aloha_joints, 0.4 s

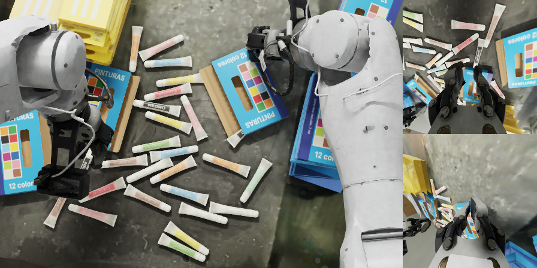R joints -37 -91 73 -41 -49 0 68, 563 -35 28, 20 54 -81, 15 -84 -52, 0. L joints -5 -54 33 -82 138 -26 59, 343 195 55, -36 -16 -92, 1 98 -18, 20. Camera 234 4 1051, 16 2 -99, 13 -99 0
[-0.085, -0.946, 0.577, -1.435, 2.407, -0.455, 1.032, 0.17, -0.644, -1.585, 1.280, -0.720, -0.858, -0.008, 1.189, 0.00]

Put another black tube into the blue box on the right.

[-0.112, -0.979, 0.642, -1.413, 2.537, -0.279, 1.108, 0.17, -0.644, -1.585, 1.280, -0.720, -0.858, -0.008, 1.189, 0.00]
